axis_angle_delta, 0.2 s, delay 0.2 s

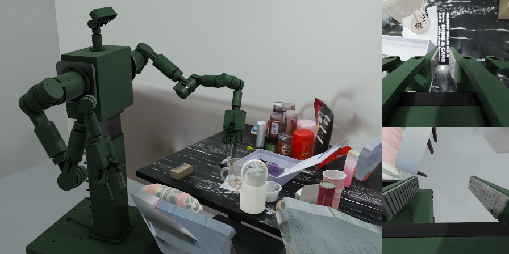R 320 -441 101, 31 -1 -95, -2 -100 0, 85. L 602 97 73, 5 -52 -85, -97 19 -17, 17. Camera 1033 -1614 854, -32 88 -34, 94 34 0

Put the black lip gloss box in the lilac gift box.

left position: 2.9 -0.7 7.2; rotation: -0.06 0.16 0.99 8.0; gripper: 1.5
